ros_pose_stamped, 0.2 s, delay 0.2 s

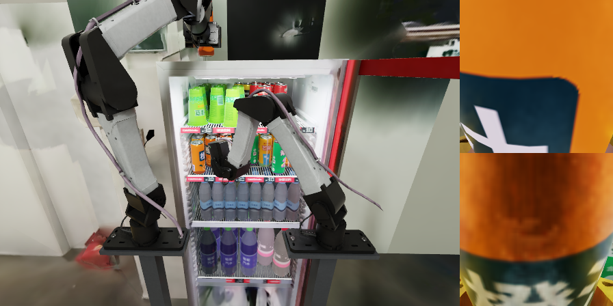R 422 49 58, 98 -3 -20, -3 -100 -1, 55. L 363 102 500, 97 -1 -25, -1 -100 -2, 55. Camera -413 -2 428, 92 3 -38, 3 -100 -1
right_pose: {position: {x: 0.4222, y: 0.0486, z: 0.0580}, orientation: {x: 0.774, y: -0.013, z: 0.633, w: 0.006}}
right_gripper: {position: 0.0555}
left_pose: {position: {x: 0.3632, y: 0.1023, z: 0.5000}, orientation: {x: -0.790, y: 0.012, z: -0.613, w: 0.003}}
left_gripper: {position: 0.0550}

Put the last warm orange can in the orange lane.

right_pose: {position: {x: 0.3846, y: 0.0530, z: 0.0460}, orientation: {x: 0.780, y: 0.002, z: 0.626, w: 0.002}}
right_gripper: {position: 0.0721}
left_pose: {position: {x: 0.3217, y: 0.1070, z: 0.5270}, orientation: {x: -0.782, y: 0.002, z: -0.623, w: 0.002}}
left_gripper: {position: 0.0140}
